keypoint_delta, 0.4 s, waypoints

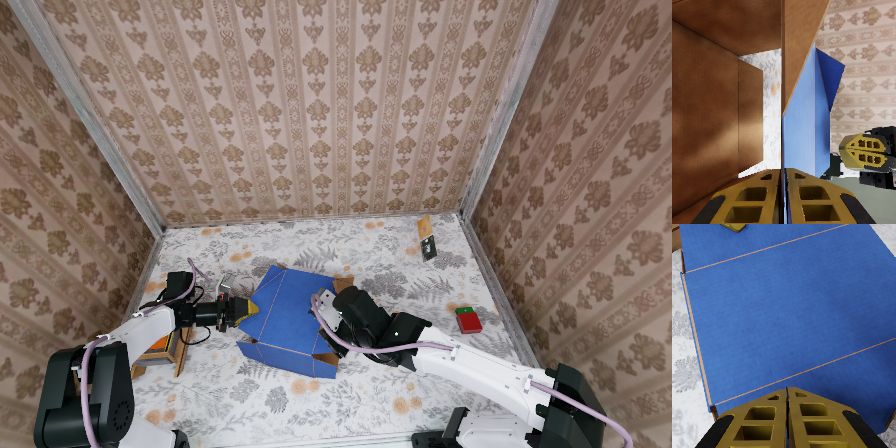R -30 706 319, -58 71 40, 57 0 82, 0. L -220 743 380, 93 31 22, 33 -94 -7, 3. Camera 896, -1 74 67, 100 1 0

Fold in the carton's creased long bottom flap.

R517531495496497500496497500 L500500500499504500501496500
